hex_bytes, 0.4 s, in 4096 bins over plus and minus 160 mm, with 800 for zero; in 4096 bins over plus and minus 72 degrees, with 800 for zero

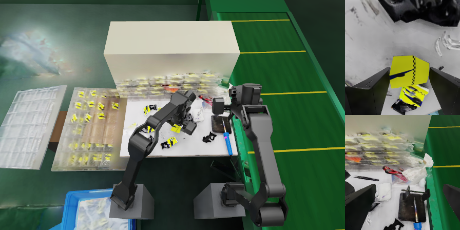R 253 653 441, -3 64 77, 100 1 3, 86. L 35 888 429, -3 100 -3, 84 1 -55, 46. Camera 933, 1 87 49, 100 -1 0

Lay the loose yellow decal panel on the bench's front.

800800800800800800000738A4B800807800AFC864
